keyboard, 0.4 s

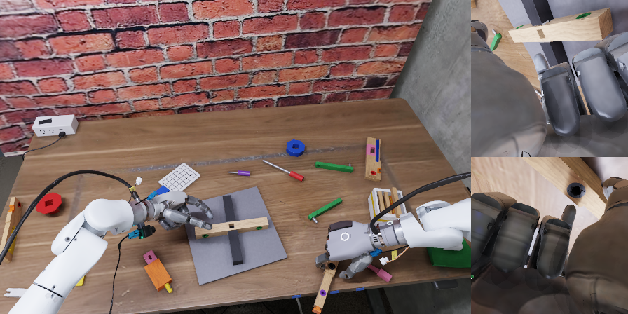R 256 839 328, 0 100 0, 89 0 -45, 37, tips -60 -142 231, -56 -187 232, -26 -147 132, -5 -150 127, 11 -158 120. L -74 763 420, 73 55 -41, -3 62 78, 57, tips -80 135 218, -79 203 218, -34 149 119, -14 153 120, 4 157 115. Camera 873, 0 76 65, 100 0 0

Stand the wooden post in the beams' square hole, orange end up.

R> a2 f12 w1 z3 L> z3
